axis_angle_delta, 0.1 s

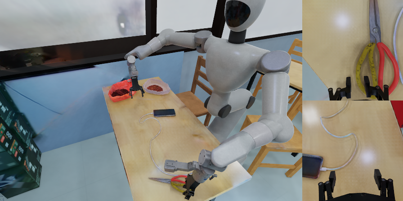R 444 -347 158, 21 67 -71, 95 -30 0, 70. L 546 282 34, 19 -18 -97, -69 -72 0, 24. Camera 872 494 799, -44 -68 -59, -84 54 0

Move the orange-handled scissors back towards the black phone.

right position: 0.0 0.0 0.0; rotation: -0.04 -0.83 -0.56 0.1; gripper: 7.0
left position: 0.1 -0.2 0.1; rotation: -0.46 -0.38 -0.80 0.3; gripper: 2.3
